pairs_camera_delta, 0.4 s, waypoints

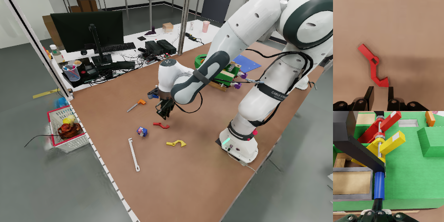R 520 -487 1288, -44 88 17, -81 -47 35, 0. L -3 33 862, -3 67 74, 66 -54 51, 24. Camera 752, 7 -67 -74

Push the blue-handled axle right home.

R: position x=+0 y=+0 z=+0 rotation rx=-0.3 ry=-0.1 rz=+0.2 | L: position x=-10 y=+8 z=-3 rotation rx=-0.4 ry=-2.1 rz=+0.3 grip=+1
